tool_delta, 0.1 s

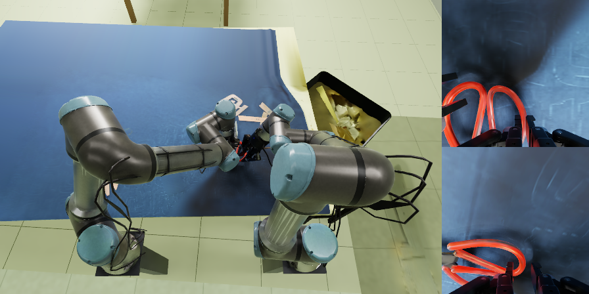R 99 1018 514, -44 88 -15, 31 -1 -95, 26. L 17 1033 560, 0 100 0, -100 0 3, 9. Camera 1059, 0 87 49, 100 0 0

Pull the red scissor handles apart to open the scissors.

R504500517500500500501 L501500507500500500491
